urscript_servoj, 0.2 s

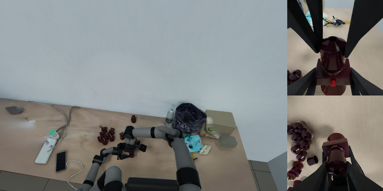R joints -78 -7 -89 -79 -95 -68 -5, 317 127 155, 0 -1 -100, -98 21 0, 28. L joints 29 49 10 -118 27 -11 -82, 316 134 105, 1 -98 -22, -100 -1 1, 47. Camera -123 33 1240, 67 2 -74, 4 -100 1
servoj([-1.3581, -0.1236, -1.5449, -1.3837, -1.6501, -1.1908, -0.0945]) # right
rq_move(175) # right
servoj([0.5104, 0.8637, 0.1788, -2.0546, 0.4640, -0.2006, -1.4285]) # left
rq_move(122) # left

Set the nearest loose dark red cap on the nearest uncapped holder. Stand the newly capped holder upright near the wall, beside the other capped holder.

servoj([-1.3531, -0.1191, -1.5534, -1.3886, -1.6437, -1.1819, -0.1086]) # right
rq_move(255) # right
servoj([0.5125, 0.8583, 0.1788, -2.0532, 0.4674, -0.2155, -1.4292]) # left
rq_move(250) # left
